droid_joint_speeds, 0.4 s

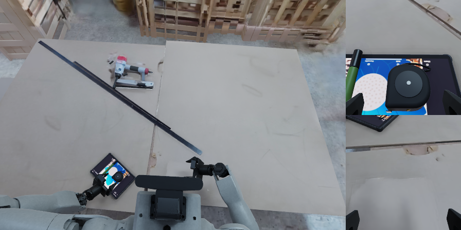R joints 19 -31 9 121 4 -20 66, 344 -90 135, 12 84 -54, 99 -14 0, 89. L joints -40 98 -34 -118 52 -34 -13, 283 357 79, 68 -52 -52, -62 -79 -1, 78. Camera 52 -16 1310, 49 2 -87, 4 -100 0

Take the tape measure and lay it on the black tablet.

[0.00, 0.00, 0.00, 0.00, 0.00, 0.00, 0.00, 0.00, 0.27, 0.39, -0.68, -0.14, -0.17, -0.49, -0.16, 0.12]
